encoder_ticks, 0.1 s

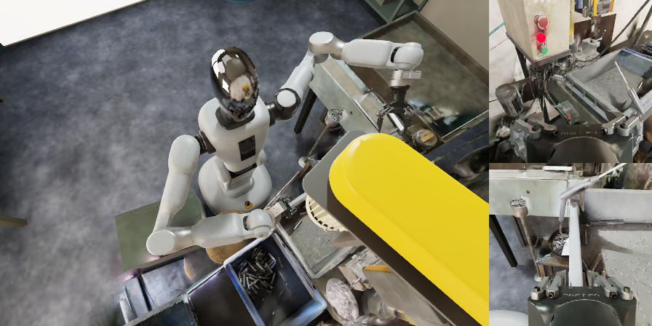R joints 9 53 -55 112 58 -38 -30, 343 127 88, -8 76 -65, 99 10 0, 35. L joints 161 -36 -143 -89 -53 30 80, 295 582 293, 71 -39 -58, -49 -87 -2, 102. Camera 449 -196 1212, -32 16 -93, 45 89 0
2154,2647,1421,3325,2712,1621,1704,35,3885,1637,425,1035,1446,2391,2963,102

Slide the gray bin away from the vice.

2154,2647,1421,3326,2712,1621,1705,0,3885,1637,425,1035,1446,2391,2963,102
